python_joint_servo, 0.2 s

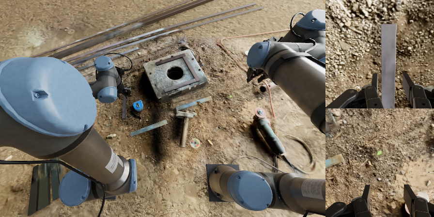R joints -92 -93 -111 -65 90 -2, 473 -452 231, 0 0 -100, -2 -100 0, 49. L joints -79 -108 -128 -34 90 5, 466 257 46, -1 0 -100, 9 -100 0, 38. Camera 77 -7 820, 37 1 -93, 2 -100 -1
right.servo_j([-1.614, -1.630, -1.942, -1.140, 1.576, -0.033])
right.gripper.move(0.049)
left.servo_j([-1.377, -1.893, -2.232, -0.591, 1.575, 0.090])
left.gripper.move(0.038)

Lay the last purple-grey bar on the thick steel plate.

left.servo_j([-1.374, -1.935, -2.238, -0.550, 1.570, 0.093])
